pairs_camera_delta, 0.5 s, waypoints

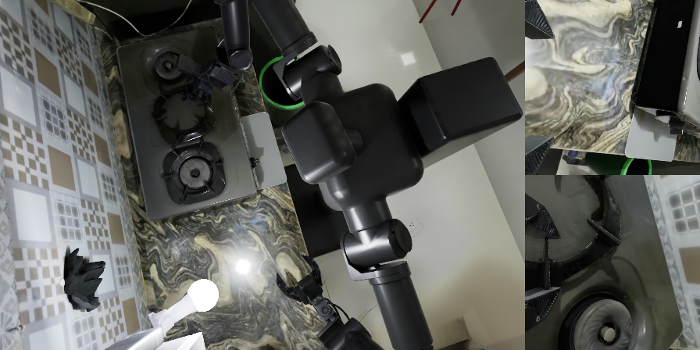R -290 -317 1303, -63 8 78, 14 -97 21, 56. L 94 319 1239, -44 -46 77, 82 -56 13, 103. Camera 1394, 0 -22 -97

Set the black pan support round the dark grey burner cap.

R: position x=-18 y=-56 z=-15 rotation rx=-0.2 ry=-0.2 rz=+1.8 grip=-21 | L: grip=+1
